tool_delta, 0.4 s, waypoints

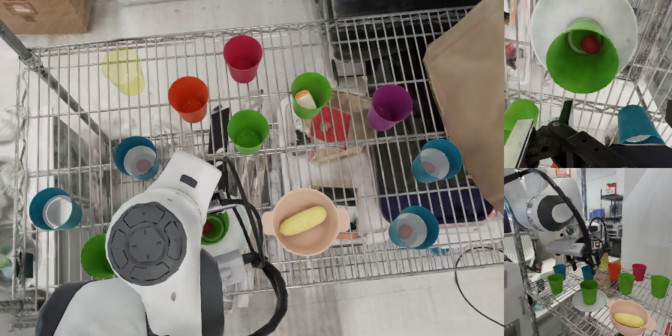R -114 732 123, -7 97 25, -95 1 -31, 89. Camera 855, 0 97 26, 100 0 0

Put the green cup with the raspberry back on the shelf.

R522472487502500513499
